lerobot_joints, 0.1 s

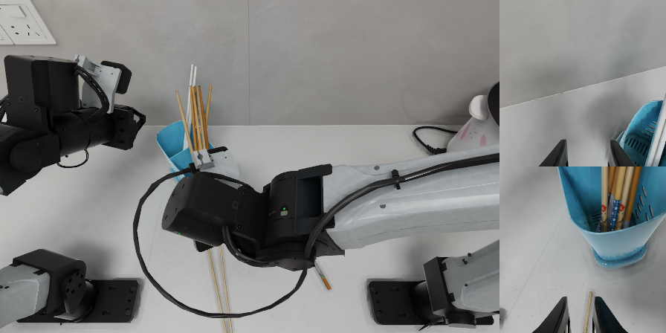R joints 83 92 61 -23 28 51, 126 77 142, 53 45 -72, 45 -87 -22, 18. L joints -15 52 36 -20 0 0, 295 229 185, 78 -21 -59, -26 -96 0, 28. Camera -81 1 572, 56 1 -83, 1 -100 -1
{"right_j1.pos": 83.0, "right_j2.pos": 92.0, "right_j3.pos": 60.9, "right_j4.pos": -23.4, "right_j5.pos": 28.0, "right_j6.pos": 51.4, "right_grip.pos": 18, "left_j1.pos": -15.4, "left_j2.pos": 52.5, "left_j3.pos": 35.5, "left_j4.pos": -19.6, "left_j5.pos": 0.1, "left_j6.pos": 0.2, "left_grip.pos": 28}

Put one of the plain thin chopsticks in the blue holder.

{"right_j1.pos": 84.5, "right_j2.pos": 105.5, "right_j3.pos": 75.6, "right_j4.pos": -47.5, "right_j5.pos": 16.5, "right_j6.pos": 65.1, "right_grip.pos": 20, "left_j1.pos": -15.4, "left_j2.pos": 52.5, "left_j3.pos": 35.5, "left_j4.pos": -19.6, "left_j5.pos": 0.1, "left_j6.pos": 0.2, "left_grip.pos": 29}
